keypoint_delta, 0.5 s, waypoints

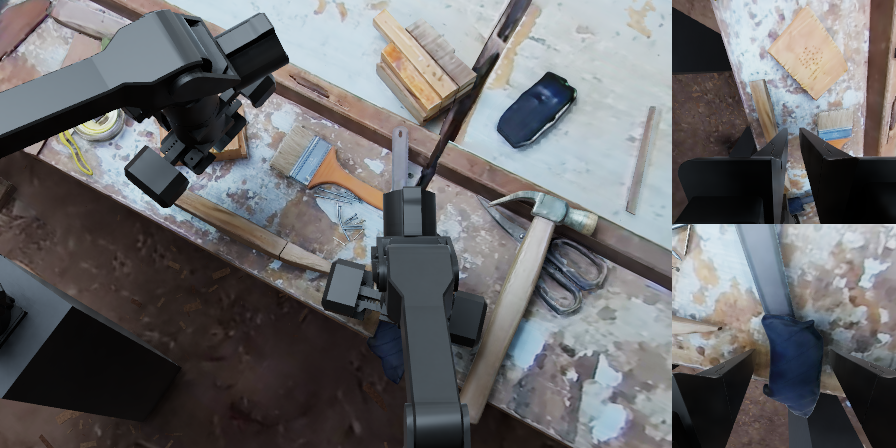R 79 1025 169, 0 100 1, 96 0 -26, 68. L -144 906 342, 1 100 1, 63 -1 78, 11. Camera 1040, 0 96 27, 100 0 0

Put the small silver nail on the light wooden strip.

R540410471495500498505500498 L571530470501500503495500497
